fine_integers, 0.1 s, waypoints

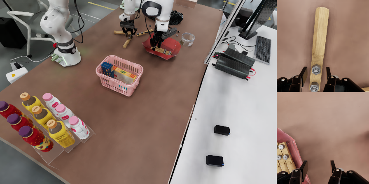R 598 -249 180, -1 0 -100, -37 -93 1, 50. L 266 -42 41, 0 0 -100, -98 -22 0, 43. Camera 847 -1137 852, -22 55 -80, 89 45 6
59845,-24855,17969,30804,-5881,-78,5017,26583,-4239,4058,24544,-19592,-58,4337

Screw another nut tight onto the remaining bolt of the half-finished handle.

59847,-24825,17930,30842,-5852,-125,5044,26762,-4149,3858,24628,-19540,-22,4354
